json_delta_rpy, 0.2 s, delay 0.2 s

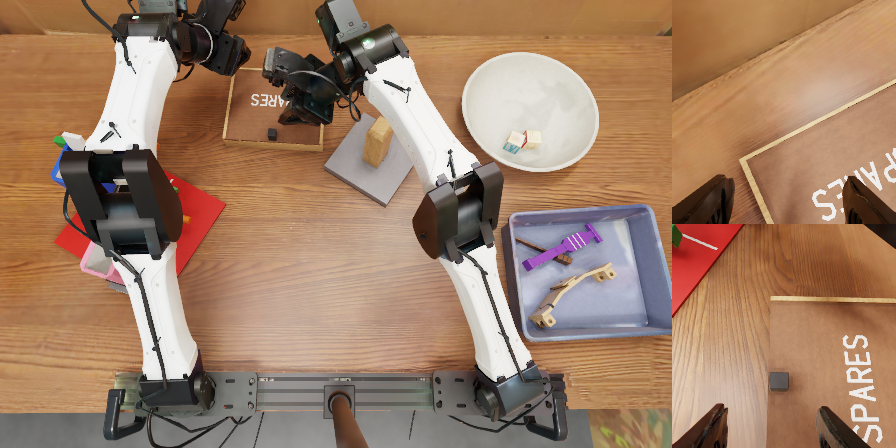R 482 105 148, 4 71 -71, 100 -7 -1, 44. L 607 207 153, 56 -34 -75, -52 -85 0, 48. Camera 55 23 816, 30 -1 -95, 0 -100 1

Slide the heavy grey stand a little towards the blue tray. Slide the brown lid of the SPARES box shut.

{"right": {"position": {"x": -0.7, "y": 0.1, "z": 0.1}}, "left": {"grip": 1.00}}
